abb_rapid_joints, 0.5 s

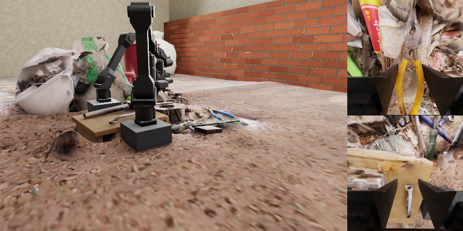R joints 57 86 50 -55 1 45, 127 -48 271, 0 -3 -100, 20 -98 3, 45. L joints 14 126 93 -51 -4 0, 425 355 234, 9 9 -99, 24 -97 -6, 45. Camera -360 -952 480, 54 80 -27, 83 -56 0
T_ROB_R: MoveAbsJ [56.6,86.4,50.2,-55.5,0.8,45.1], vmax, fine, tool0;
T_ROB_R: g_MoveTo 44.6;
T_ROB_L: MoveAbsJ [13.8,126.3,93.4,-50.7,-3.7,0.1], vmax, fine, tool0;
T_ROB_L: g_MoveTo 45.2;

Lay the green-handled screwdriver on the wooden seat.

T_ROB_R: MoveAbsJ [30.9,101.1,53.4,-43.8,0.9,17.3], vmax, fine, tool0;
T_ROB_R: g_MoveTo 44.5;
T_ROB_L: g_MoveTo 0.0;
